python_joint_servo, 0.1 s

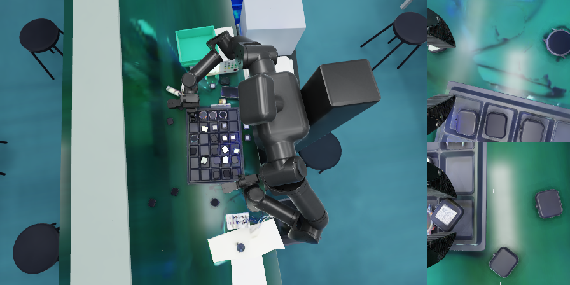R joints -15 -47 39 -96 -116 50 -66, 296 -251 50, -1 0 -100, -11 -99 0, 49. L joints 40 45 -13 -132 95 44 69, 79 221 73, 0 1 -100, 10 -99 -1, 66. Camera 266 296 1483, -4 -24 -97, -99 16 1
right.servo_j([-0.254, -0.828, 0.679, -1.682, -2.020, 0.872, -1.161])
right.gripper.move(0.049)
left.servo_j([0.693, 0.787, -0.224, -2.297, 1.651, 0.776, 1.205])
left.gripper.move(0.066)

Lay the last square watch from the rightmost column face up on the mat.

right.servo_j([-0.253, -0.837, 0.672, -1.694, -2.030, 0.870, -1.171])
right.gripper.move(0.037)
